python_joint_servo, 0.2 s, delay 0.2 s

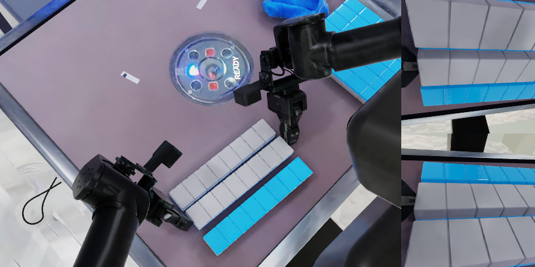R joints -31 -37 71 -77 -6 38 81, 238 -183 25, -64 34 -68, 72 -3 -69, 0. L joints -39 30 -80 -71 9 38 -82, 255 142 26, -67 -29 -68, -72 4 69, 0. Camera 138 199 972, 25 -23 -94, -67 -74 0
right.servo_j([-0.542, -0.640, 1.231, -1.341, -0.106, 0.666, 1.418])
right.gripper.move(0.000)
left.servo_j([-0.683, 0.526, -1.401, -1.243, 0.164, 0.657, -1.428])
left.gripper.move(0.000)

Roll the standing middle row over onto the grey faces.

right.servo_j([-0.571, -0.571, 1.238, -1.229, -0.113, 0.604, 1.448])
left.servo_j([-0.698, 0.459, -1.405, -1.126, 0.175, 0.596, -1.456])
